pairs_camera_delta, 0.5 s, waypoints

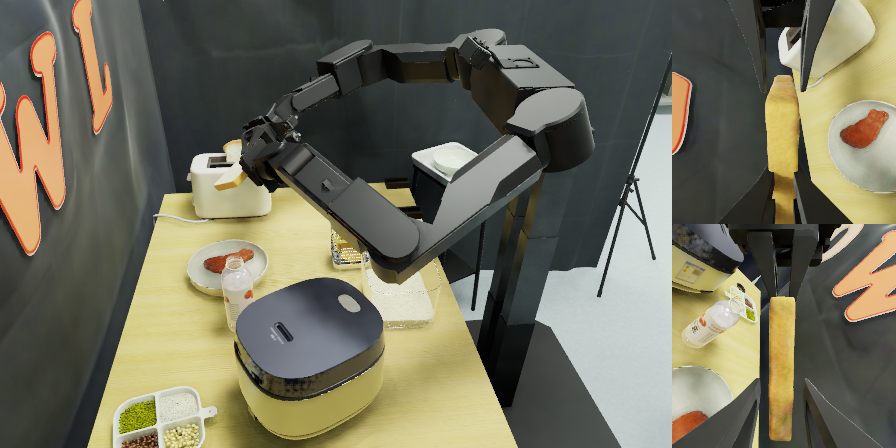R -205 -161 1310, -33 66 -67, -58 -70 -41, 33. L -199 -123 1239, -59 0 81, 57 71 42, 10. Camera 922, 0 -83 -56

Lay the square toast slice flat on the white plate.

R: position x=+0 y=+2 z=+50 rotation rx=+1.0 ry=+27.3 rz=-4.2 grip=+11 | L: position x=+5 y=+9 z=-30 rotation rx=-0.1 ry=+0.3 rz=-0.2 grip=-1
